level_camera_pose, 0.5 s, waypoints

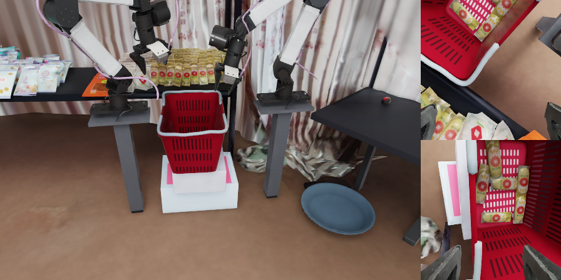R 48 445 1057, -28 95 -15, -95 -30 -7, 49. L -210 363 1084, 11 99 11, -72 15 -67, 90. Camera 518, 0 54 84, 100 0 0
R512611514472595485405470493049 L447591521511599511428515433090

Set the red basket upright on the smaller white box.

R518611515482597485402481495050 L448591521511599511428516433090
